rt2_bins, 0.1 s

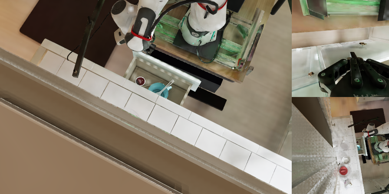R 176 -168 -73, 6 40 -91, 7 91 40, 0. Camera 707 41 1516, -20 -9 -98, -39 92 0

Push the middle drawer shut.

0 138 128 126 128 119 124 255
